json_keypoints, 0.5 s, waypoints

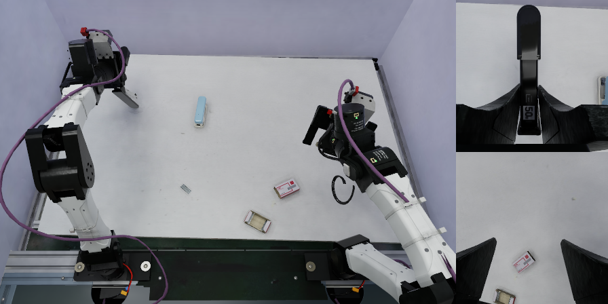R 286 -255 219, 81 -8 -58, -23 -95 -20, 94. L 540 335 166, 84 -14 -52, -8 -99 13, 23. Camera -175 12 948, 49 -1 -87, 0 -100 1
{"right": {"points": [188.8, -245.7, 289.3, 299.3, -200.5, 230.7, 272.6, -309.4, 208.1]}, "left": {"points": [438.5, 351.3, 228.3, 538.1, 313.7, 168.9, 541.5, 356.6, 163.2]}}

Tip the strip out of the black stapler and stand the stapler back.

{"right": {"points": [188.8, -245.6, 289.4, 299.3, -200.5, 230.9, 272.6, -309.4, 208.3]}, "left": {"points": [508.5, 425.8, 223.8, 614.3, 377.7, 192.6, 620.9, 396.6, 192.3]}}
